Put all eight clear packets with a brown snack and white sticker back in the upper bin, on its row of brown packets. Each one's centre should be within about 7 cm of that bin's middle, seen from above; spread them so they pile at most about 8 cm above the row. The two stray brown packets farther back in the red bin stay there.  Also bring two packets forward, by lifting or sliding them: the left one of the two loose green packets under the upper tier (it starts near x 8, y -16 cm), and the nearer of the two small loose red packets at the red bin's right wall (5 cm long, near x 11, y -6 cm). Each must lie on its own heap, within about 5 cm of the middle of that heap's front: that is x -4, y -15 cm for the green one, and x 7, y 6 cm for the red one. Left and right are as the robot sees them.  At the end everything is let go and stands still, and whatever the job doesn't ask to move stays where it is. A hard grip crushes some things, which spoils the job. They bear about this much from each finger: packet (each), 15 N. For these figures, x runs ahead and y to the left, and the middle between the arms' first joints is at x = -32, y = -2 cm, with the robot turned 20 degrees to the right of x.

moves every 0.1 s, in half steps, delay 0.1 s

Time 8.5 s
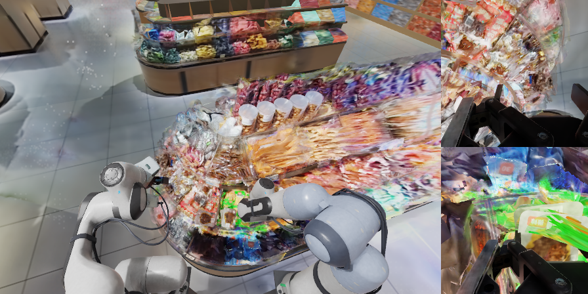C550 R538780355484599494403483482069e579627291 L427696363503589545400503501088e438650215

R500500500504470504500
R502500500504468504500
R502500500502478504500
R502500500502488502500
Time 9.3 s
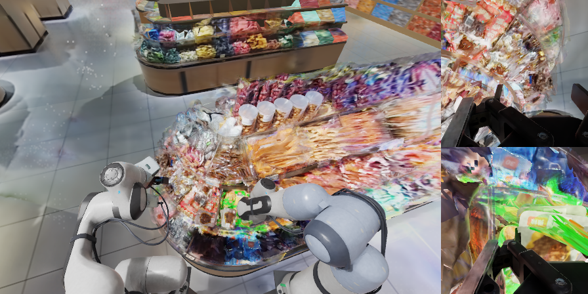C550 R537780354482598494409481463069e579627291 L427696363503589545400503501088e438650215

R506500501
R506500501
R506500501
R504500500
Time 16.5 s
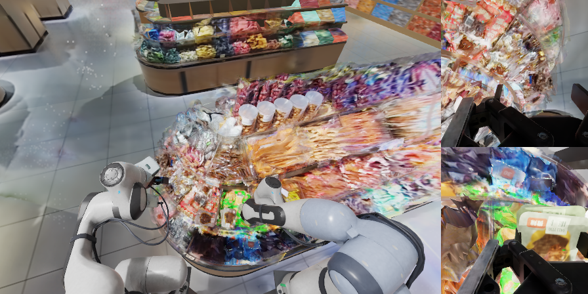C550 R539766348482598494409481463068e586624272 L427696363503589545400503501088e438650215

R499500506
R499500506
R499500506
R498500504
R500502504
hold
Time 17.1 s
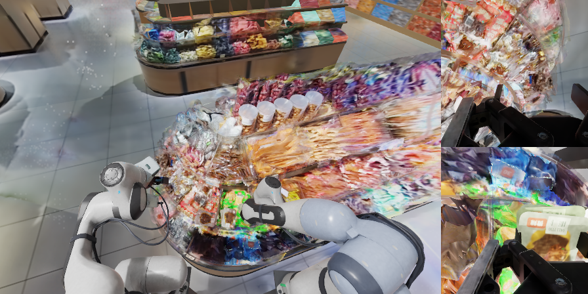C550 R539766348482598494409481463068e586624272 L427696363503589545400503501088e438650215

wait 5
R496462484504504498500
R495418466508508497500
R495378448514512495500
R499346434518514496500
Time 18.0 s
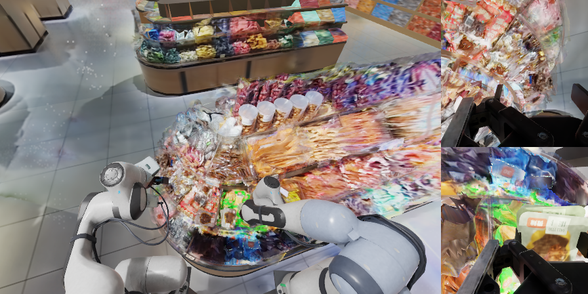C550 R538763348483598496408483465068e587624268 L427696363503589545400503501088e438650215

R508334423522516496500
R519378434518512496500
R525386433518512496500
R522390435518512496500
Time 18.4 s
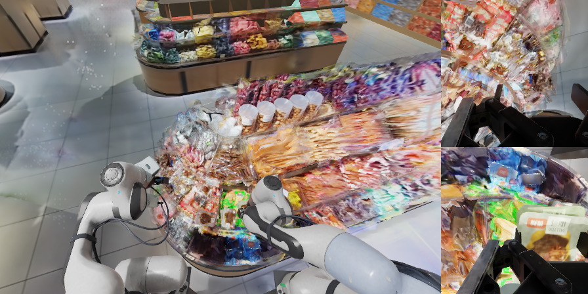C550 R535742341485599504405487470068e595629242 L427696363503589545400503501088e438650215

R515376432518514496500
R505362453522518496500
R495352472526520495500
R489382513524516496500
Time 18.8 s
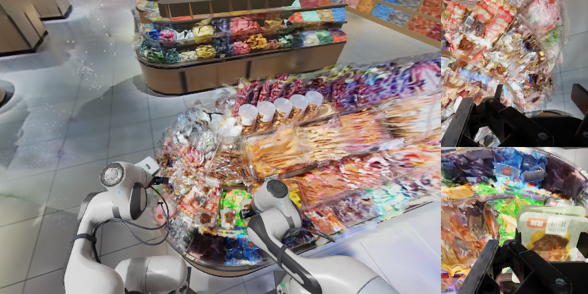C550 R536725335489599514403493477068e600638224 L427696363503589545400503501088e438650215

R487418546518514496500
R489452567512512495500
R487478584506510495500
R478492595504508498500
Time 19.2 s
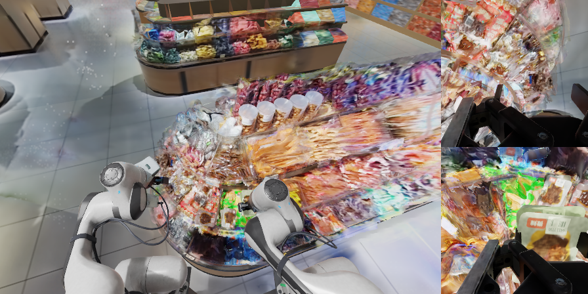C550 R534712341494596526401498484068e597641220 L427696363503589545400503501088e438650215

R472502599504508500500
R468504602502506500500
R468504600502506500500
R468502598504506500500
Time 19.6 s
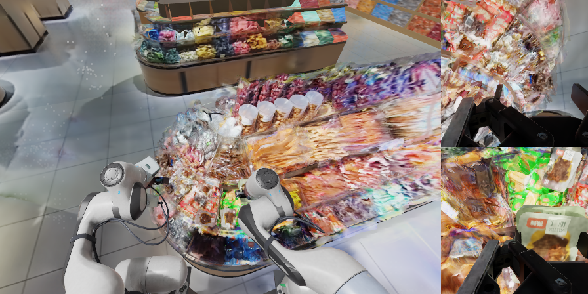C550 R532712356497595531401501488068e588634230 L427696363503589545400503501088e438650215

R470500600504506500500
R470500598504508500500
R472498599504508500500
R472500599506508501500
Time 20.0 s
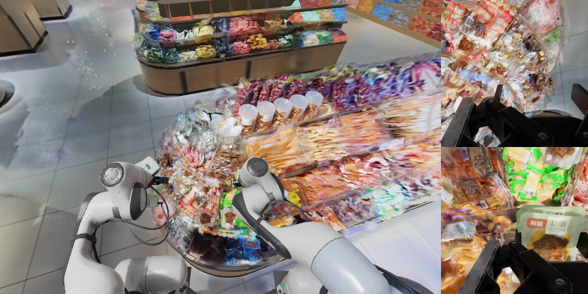C550 R529713370500594534400503492068e582628243 L427696363503589545400503501088e438650215

R472500601506506501500
R472502599506506501500
R477514591504506500500
R480522580
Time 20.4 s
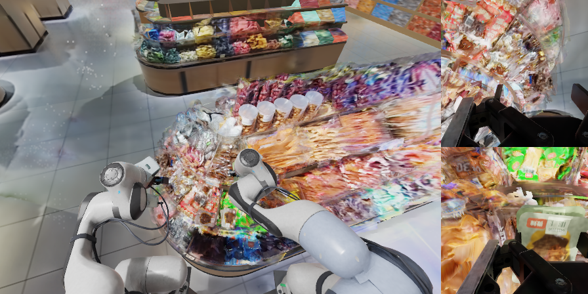C550 R527714385502593538400504496068e578626257 L427696363503589545400503501088e438650215

R485524566
R489526553
R492524541
R495522531
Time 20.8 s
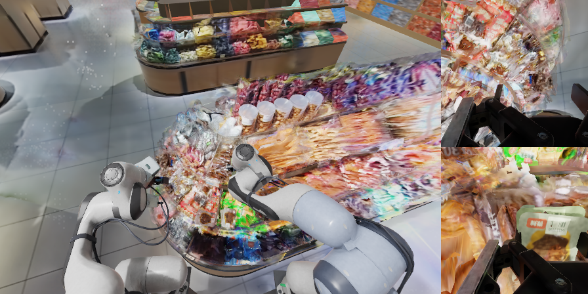C550 R525719394503592538400504497068e578625270 L427696363503589545400503501088e438650215

R496518522
R498512516
R497510512
R499510510
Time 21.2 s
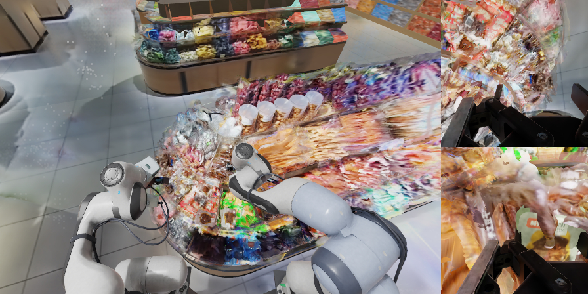C550 R525723397502593538400504497068e578625275 L427696363503589545400503501088e438650215

R499512508
R499512508
R501510508
R501506506
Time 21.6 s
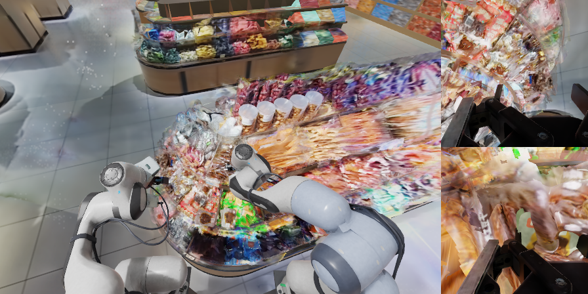C550 R525725398502593538400504497068e579625277 L427696363503589545400503501088e438650215

R500502504
hold
R500496502
R502496504
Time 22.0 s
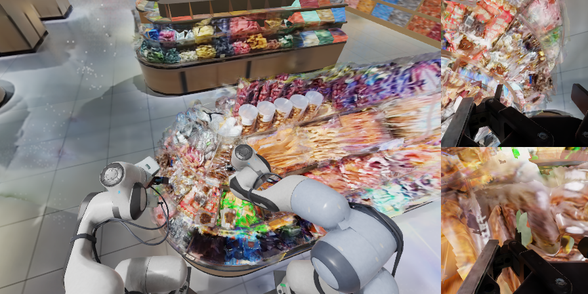C550 R525726399502593538400504497068e579625278 L427696363503589545400503501088e438650215

R502496504
R502498502
hold
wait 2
R500500500502502500510
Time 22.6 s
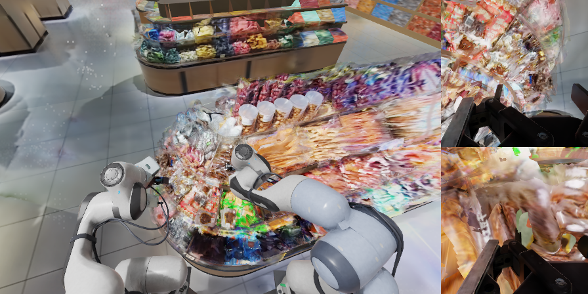C550 R525725399502592538400504497068e579625278 L427696363503589545400503501088e438650215

R500500500502502500510
R500500500500500500509
hold
hold
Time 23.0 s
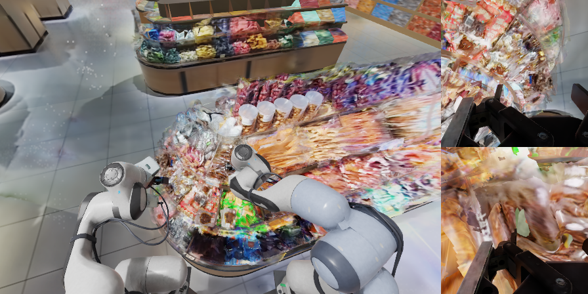C550 R525725399503592539400504498078e579625278 L427696363503589545400503501088e438650215

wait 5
R502500498
R502498498
R501468488
R500440478
R495430450496502502510
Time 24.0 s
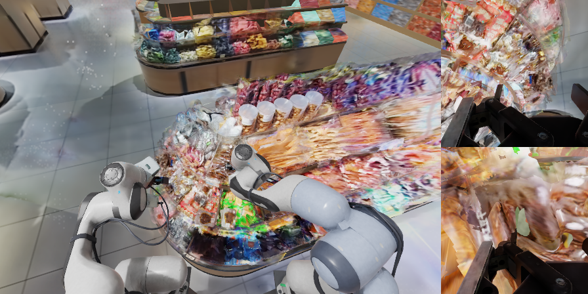C550 R524724399502592538400504497078e579625277 L427696363503589545400503501088e438650215

R494430422494502505510
R495442414494502503509
R496464400492502505500
R497484392490502505500
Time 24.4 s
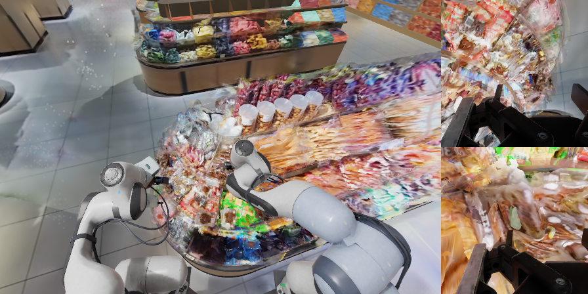C550 R522716393500594535400501497087e578625270 L427696363503589545400503501088e438650215

R498498386489502507500
R500502383489502509500
R500502381489502509500
R500500383489502509500
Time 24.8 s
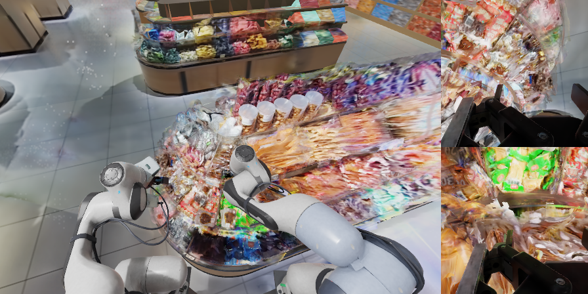C550 R519717379497596529400498497087e578625260 L427696363503589545400503501088e438650215

R500506383489502511500
R498514386487502511500
R499522390487500511500
R500540401485500514500
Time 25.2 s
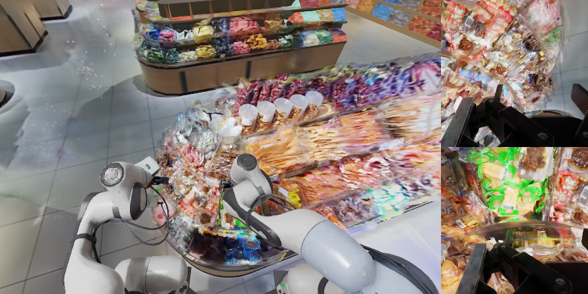C550 R517719365494597522400494498087e580626251 L427696363503589545400503501088e438650215

R501554411485500514500
R502562423484502516500
R500572442486502516500
R500580458488502515500
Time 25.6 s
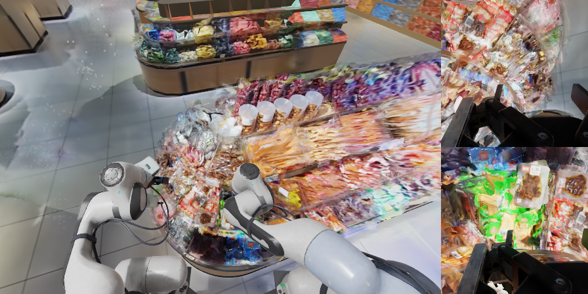C550 R516728353489599513401489498087e583627248 L427696363503589545400503501088e438650215

R497586468488500515500
R491596475486500516500
R486600479486500516500
R484598482485500514500
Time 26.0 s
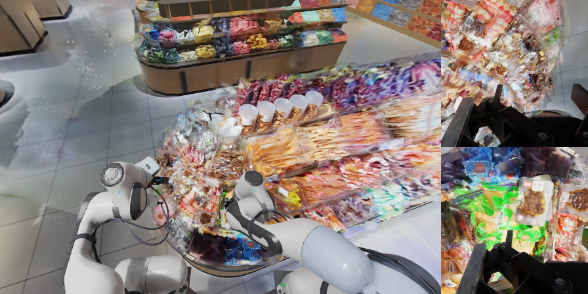C550 R517740349485599508401485499087e583626252 L427696363503589545400503501088e438650215

R480598484487502513500
R478590486489502511500
R481580488493502509500
R483560490495502507500
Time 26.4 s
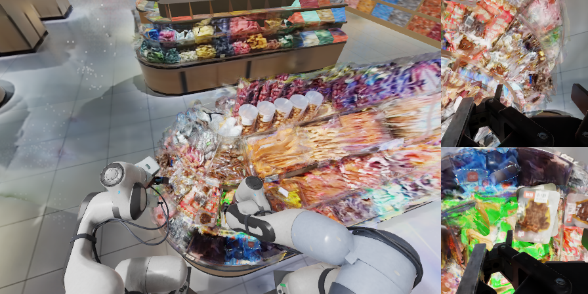C550 R516754347481598502402481500087e581624264 L427696363503589545400503501088e438650215

R483548492497502506500
R485540491
R485534491
R485530491
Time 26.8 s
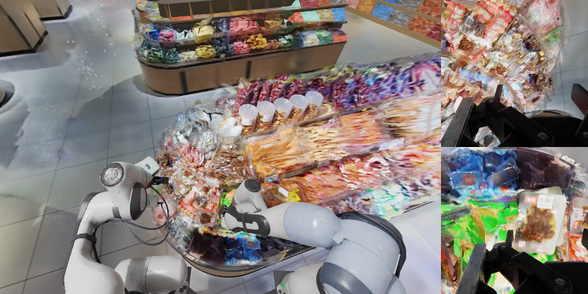C550 R515762347480598501402480500087e579624273 L427696363503589545400503501088e438650215

R487526491
R487524491
R487524491
R487524491
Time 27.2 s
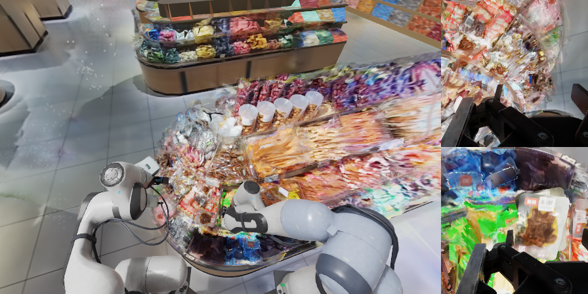C550 R514765347479598500402479501087e578625277 L427696363503589545400503501088e438650215

R487522491
R489516493
R491510493
R491504493
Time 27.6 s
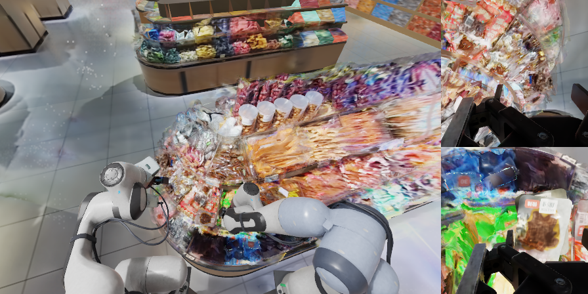C550 R513768347479598500402479501087e577625280 L427696363503589545400503501088e438650215

R491502495
R491502495
R491502495
R493502495
R495502494
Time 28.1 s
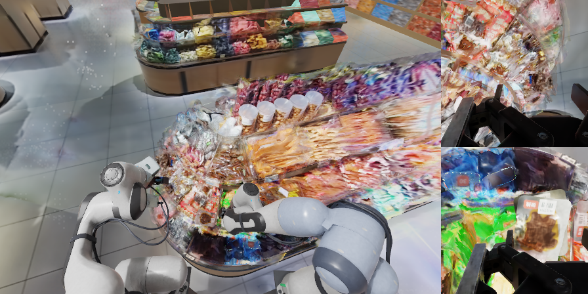C550 R512768347478598500402478500087e577625280 L427696363503589545400503501088e438650215

R500502496
R504502500
R506502499
R506502501
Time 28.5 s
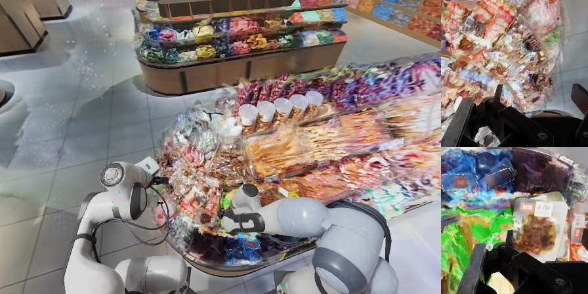C550 R512768346478597500403478501087e577626280 L427696363503589545400503501088e438650215

R504500500
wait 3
R500504498
R500510496
R499512494
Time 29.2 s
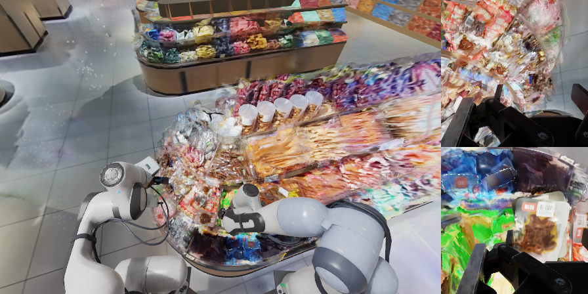C550 R512768346478597501403478501087e577626280 L427696363503589545400503501088e438650215

R499516492
R497518492
R497518494500498500500
R495518494500498500493
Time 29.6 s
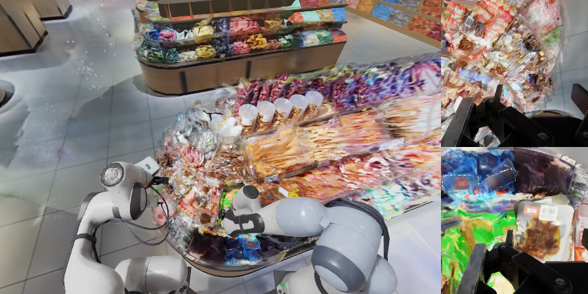C550 R512770345478598501402478501087e577626282 L427696363503589545400503501088e438650215

R494520497500498500493
R494518497500498500493
R494514499
R496508498
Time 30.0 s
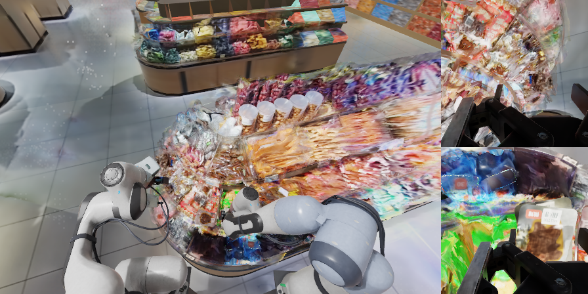C550 R512773345478598501402478501080e576626284 L427696363503589545400503501088e438650215

R496504500
R496500500
R494504501
R494510501
R492516499
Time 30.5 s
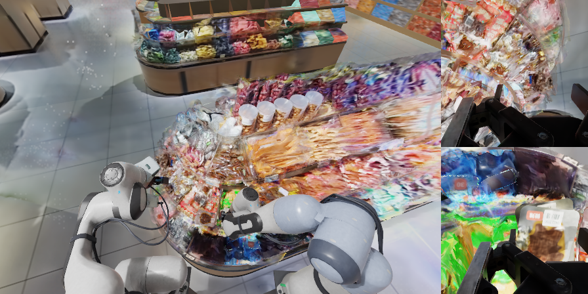C550 R512774345478597501403478501080e575627285 L427696363503589545400503501088e438650215

R492520499
R492522499
R492522499
R492522501
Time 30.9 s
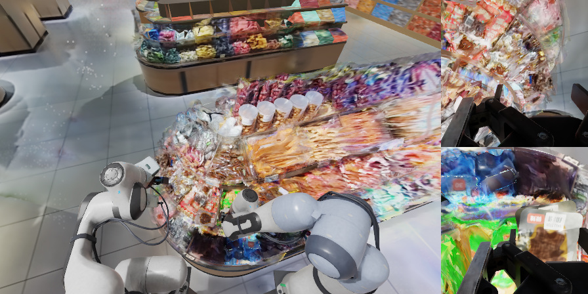C550 R512776344478597501403478501080e575627288 L427696363503589545400503501088e438650215

R492520501
R492514503
R496512502
R496508502
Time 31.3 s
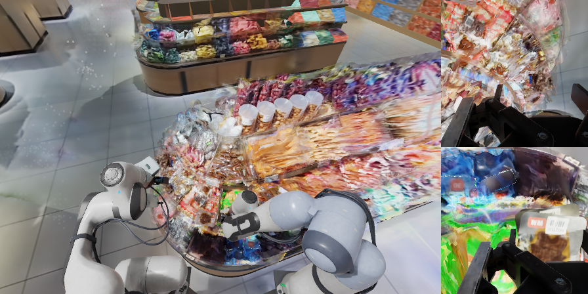C550 R511778344477597501403477500080e574628290 L427696363503589545400503501088e438650215

R496506504
R498504504
R498504504
R498504504
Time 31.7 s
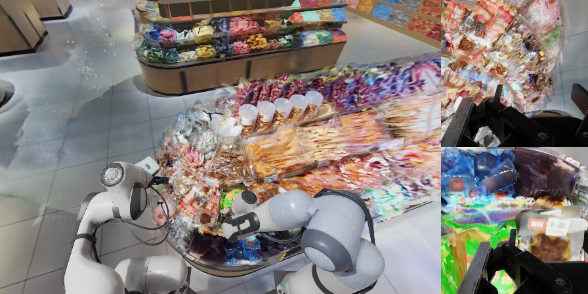C550 R511779344478597501403478499080e574628291 L427696363503589545400503501088e438650215

R499502506
R499500506
R498498504
hold
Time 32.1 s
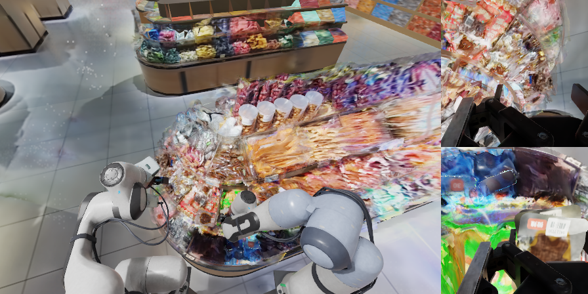C550 R511779344478598501402478500080e573629292 L427696363503589545400503501088e438650215

hold
hold
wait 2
R502498498498500500489
R500498498498500500489
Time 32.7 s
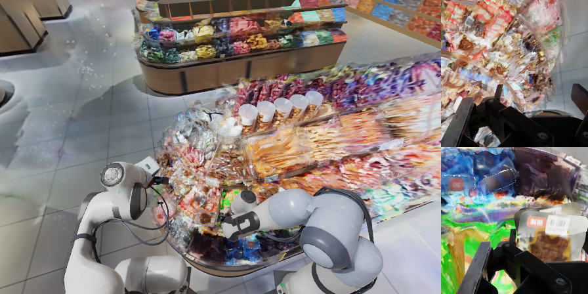C550 R511779345478598501402478500080e574629292 L427696363503589545400503501088e438650215

R500498498502490500489
R500498496504480500500
R500498496506470499500
R502498498506466499500
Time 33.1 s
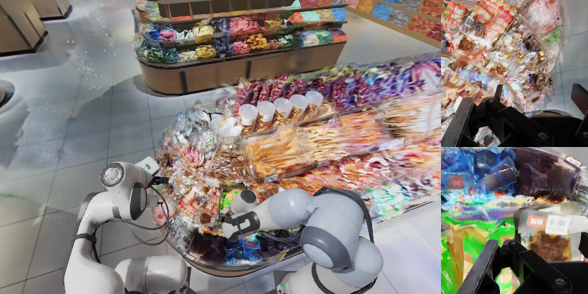C550 R510779345478598501403478496069e574629292 L427696363503589545400503501088e438650215

R502500498506464499500
R502500498508464499500
R502500498504474500500
R502500496502484500500
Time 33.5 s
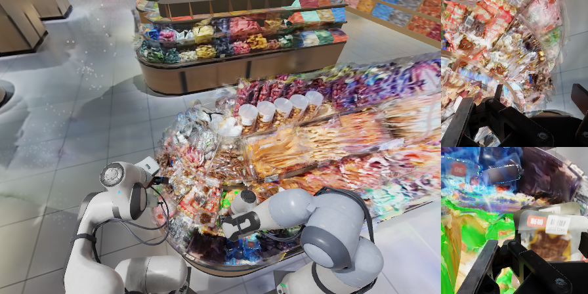C550 R510779345478598501404478480069e574629292 L427696363503589545400503501088e438650215

R502500496502490500500
R502500496500492500500
R502500496500494500500
R502500498
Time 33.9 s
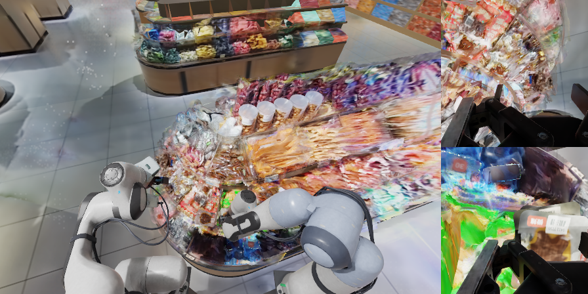C550 R510779345478598501405479476069e574629292 L427696363503589545400503501088e438650215

R504500498
R502500498
hold
hold
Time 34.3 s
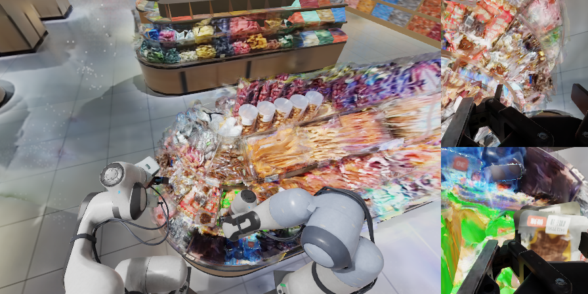C550 R511779345478598501406479474069e574629292 L427696363503589545400503501088e438650215

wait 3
R500500500
hold
R500500500500500500505
R500500500500500500505
R500500500500500500505
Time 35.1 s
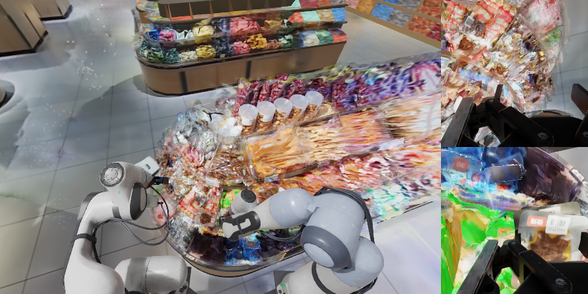C550 R511779345478598500406479474072e574629292 L427696363503589545400503501088e438650215

hold
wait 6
R500500500500500500494
R500500500500500500494
R500500500500500500494
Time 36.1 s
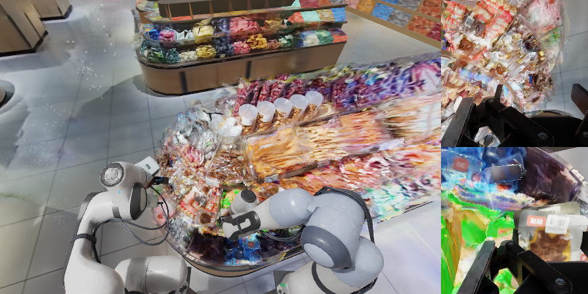C550 R511779345478598500406479474072e574629292 L427696363503589545400503501088e438650215

hold
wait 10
R504484483
R507468467
R506432457
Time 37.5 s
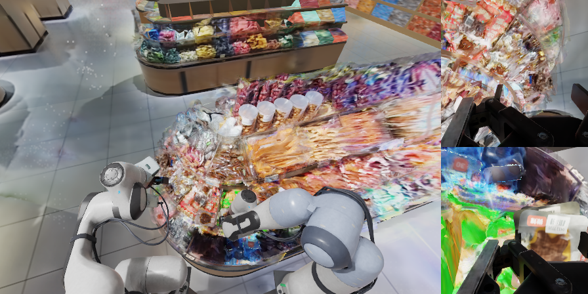C550 R511779344477597500406478475069e574628291 L427696363503589545400503501088e438650215

R505398453
R511406469508498497500
R516428482510500497500
R521462488510500495500
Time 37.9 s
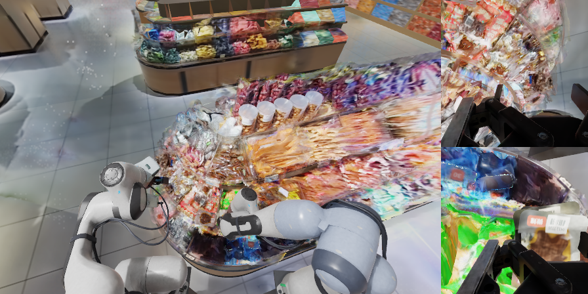C550 R509769339476597497406476475069e576626280 L427696363503589545400503501088e438650215

R519486492506502495500
R514496495
R510496497
R506494497
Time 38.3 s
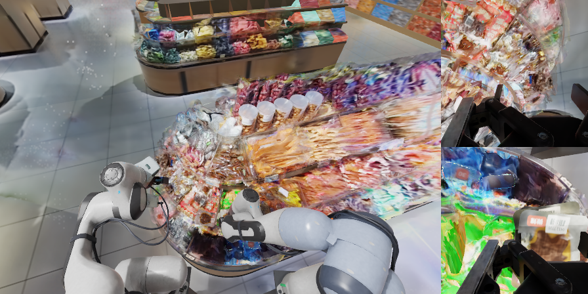C550 R511767338477597499406478474069e577625273 L427696363503589545400503501088e438650215

R504494500
R504494502
R504494502
R504496504
